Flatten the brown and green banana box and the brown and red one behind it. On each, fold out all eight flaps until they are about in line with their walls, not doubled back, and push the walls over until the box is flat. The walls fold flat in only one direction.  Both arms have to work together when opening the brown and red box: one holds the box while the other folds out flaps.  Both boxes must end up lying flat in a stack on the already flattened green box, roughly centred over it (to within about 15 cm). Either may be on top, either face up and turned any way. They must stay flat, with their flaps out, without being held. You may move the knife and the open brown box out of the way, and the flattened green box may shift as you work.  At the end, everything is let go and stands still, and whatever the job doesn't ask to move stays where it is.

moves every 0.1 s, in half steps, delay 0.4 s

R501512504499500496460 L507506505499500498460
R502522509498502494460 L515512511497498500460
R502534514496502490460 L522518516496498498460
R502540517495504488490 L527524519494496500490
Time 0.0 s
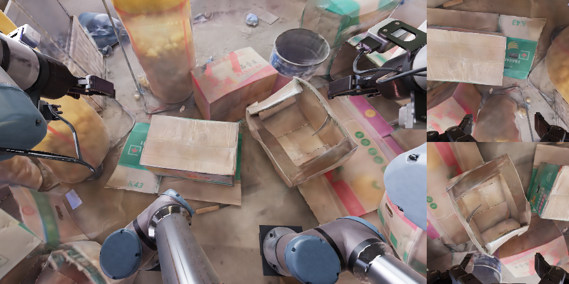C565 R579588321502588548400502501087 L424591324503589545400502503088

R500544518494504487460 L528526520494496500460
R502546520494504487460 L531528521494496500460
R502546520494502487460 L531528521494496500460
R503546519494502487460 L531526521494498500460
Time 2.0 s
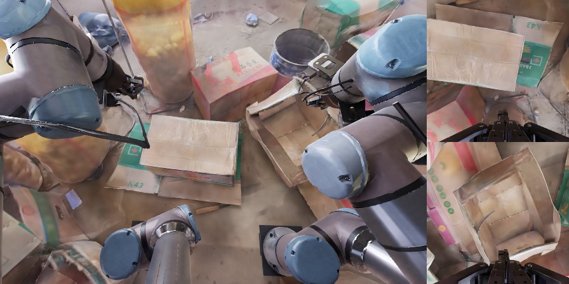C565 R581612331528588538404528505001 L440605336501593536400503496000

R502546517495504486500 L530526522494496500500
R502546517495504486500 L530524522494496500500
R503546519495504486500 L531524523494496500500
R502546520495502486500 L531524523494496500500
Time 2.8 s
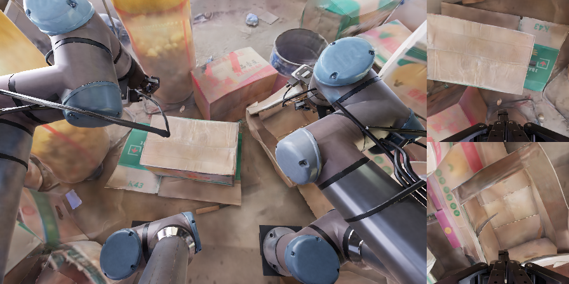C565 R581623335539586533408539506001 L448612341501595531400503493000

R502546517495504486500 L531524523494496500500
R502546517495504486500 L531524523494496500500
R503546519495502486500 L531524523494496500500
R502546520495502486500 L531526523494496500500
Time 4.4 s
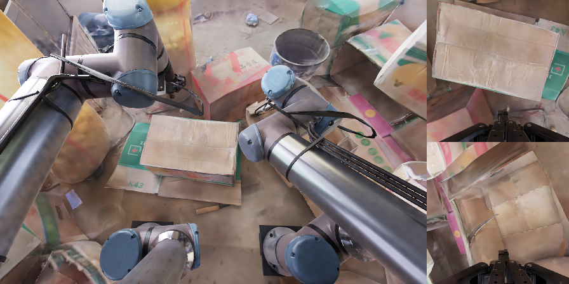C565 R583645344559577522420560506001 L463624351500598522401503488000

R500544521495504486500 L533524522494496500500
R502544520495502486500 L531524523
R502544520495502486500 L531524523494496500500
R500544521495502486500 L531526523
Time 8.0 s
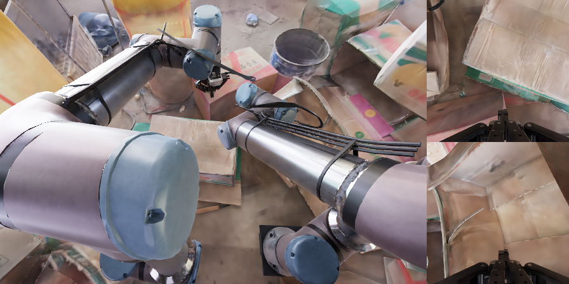C565 R583664352575565512434575504001 L496652374501600501403501475001

L520518514494498500500
L519516513
L518514511
L516512510
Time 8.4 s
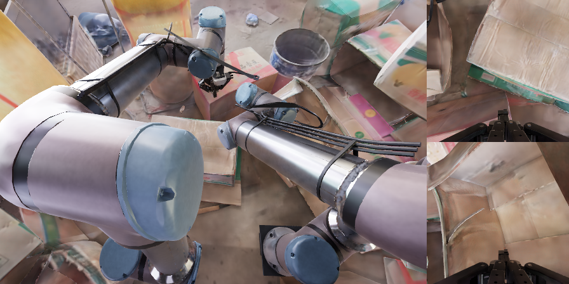C565 R583664352575565512434575504001 L499654376501600499403501474001

L515512508497498500500
L514510509
L512510508
L512510508
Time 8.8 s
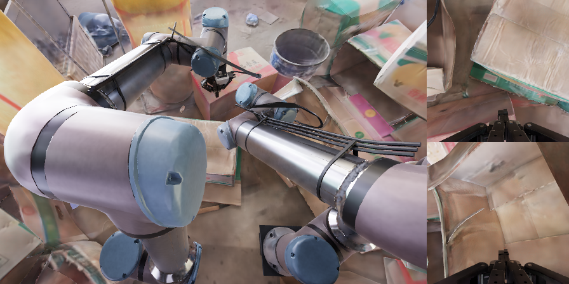C565 R583664352575565512434575504001 L501656378501600498404500473001

L511508506
L510508505
L510506505497498500500
L507506505
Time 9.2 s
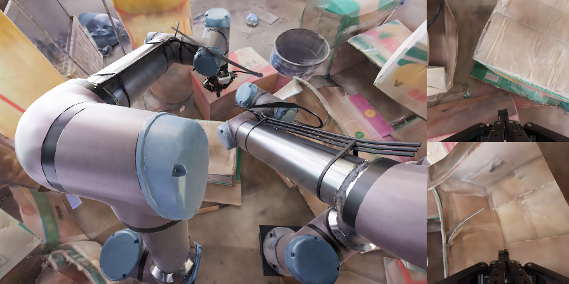C565 R583664352575565512434575504001 L503657379501600497404500473001

L507506505
L507506505
L507506505
L508506503
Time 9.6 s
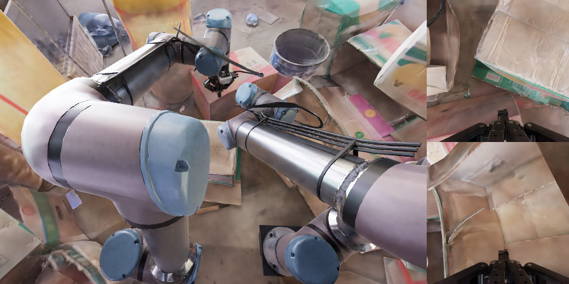C565 R583664352575565512434575504001 L504658379501600496404500472001

L508506503
L508506503
L507506505
L507506505
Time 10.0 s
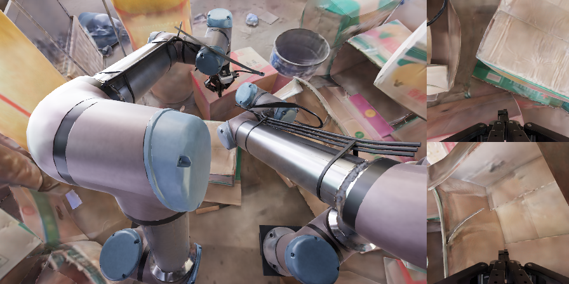C565 R583664352575565512434575504001 L504658380501600496404500472001

L507504505
L505502503
L504502502
hold
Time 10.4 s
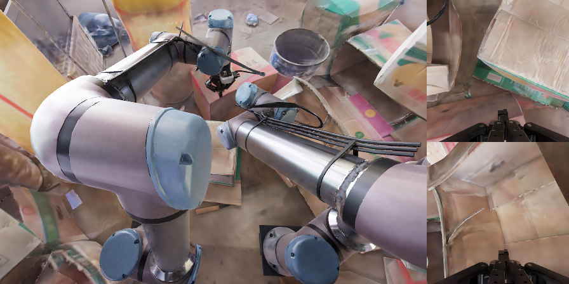C565 R583664352575565512434575504001 L505659380501600496404500472001

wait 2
R508506501 L501512502
R517514504 L500524500
R525522505 L500536500
R532526504 L497544497
R535530504 L497548497
R537530505 L497550497
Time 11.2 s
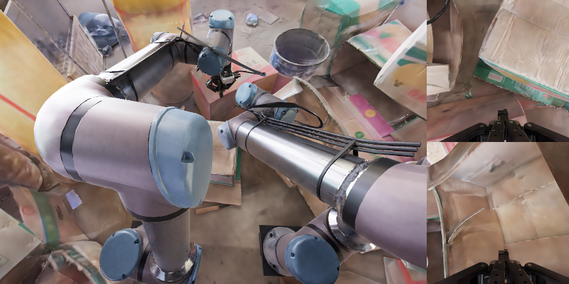C565 R584664352575565512434575504001 L506660381501600496404500472001

R537530505 L497552497
R530524503 L497540497
R530524503 L497540497
R530524503 L497542497
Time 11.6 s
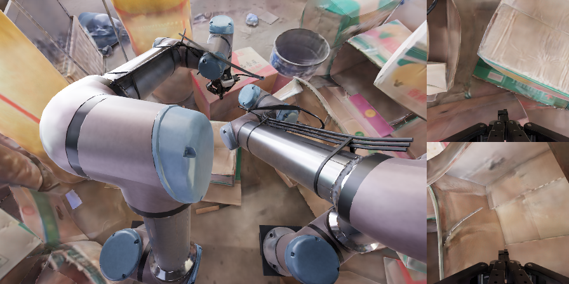C565 R587667352575565512434575504001 L506665381501600496404500472001

R531526505 L497546497
R534528505 L497548497
R535530504 L497550497
R537530505 L497550497
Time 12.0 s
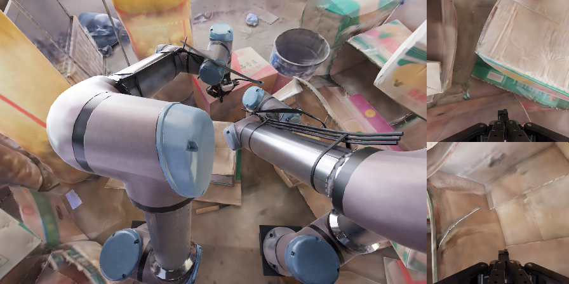C565 R591670353575565512434575504001 L506670380501600496404500472001

R537532505 L496552498
R530524503 L496540498
R530526503 L494532502
R530526503 L492522507
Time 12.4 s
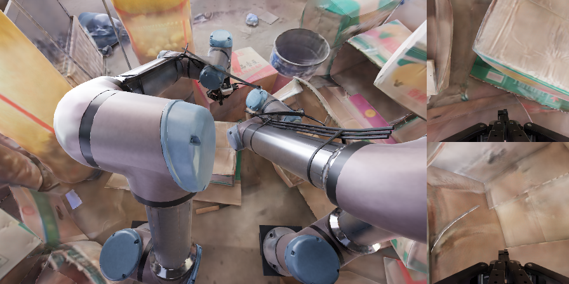C565 R595674354575565512434575504001 L506675380501600496404500472001

R532528504 L491516511
R537530505 L488514513
R538532504 L488512516
R539532505 L487510519
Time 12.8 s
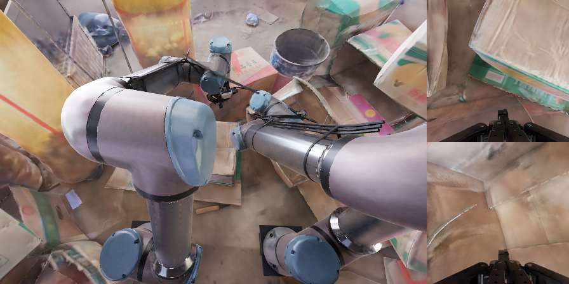C565 R598677354575565512434575504001 L506680380501600496404500472001

R535530504 L488510516
R537528505 L488506516
R537528505 L486504517
R539528505 L485502516
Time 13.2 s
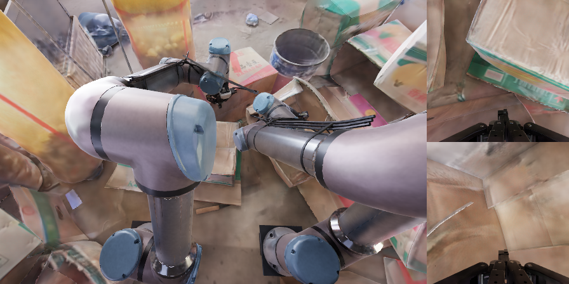C565 R602680355575565512434575504001 L504682382501600496404500472001

R539530505 L483502517
R541530504 L483500517
R542530506 L482500519
R537526505 L483500514
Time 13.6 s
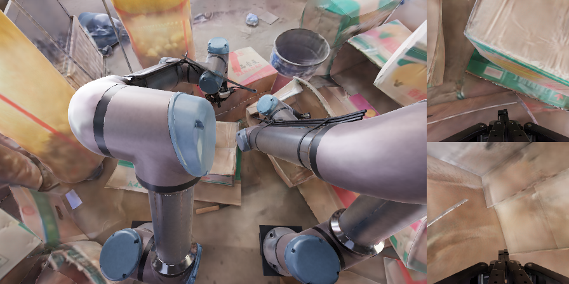C565 R606684356575565512434575504001 L503682384501600496404500472001

R538516507 L482500516
R539506511 L482500516
R542498514 L482500516
R543492518 L483500517
